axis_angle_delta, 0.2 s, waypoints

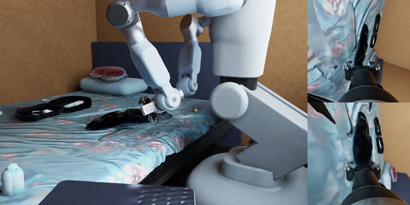R 501 -99 38, 80 -6 -60, 58 -21 79, 85. L 428 54 94, 75 -52 -40, 47 0 88, 88. Camera -311 1142 433, 52 -83 -21, -85 -53 0

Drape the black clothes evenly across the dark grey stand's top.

right position: 0.4 -0.4 -0.4; rotation: -0.11 0.37 -0.92 0.3; gripper: 6.0
left position: -0.1 0.0 0.0; rotation: 0.59 0.11 0.80 0.3; gripper: 8.9
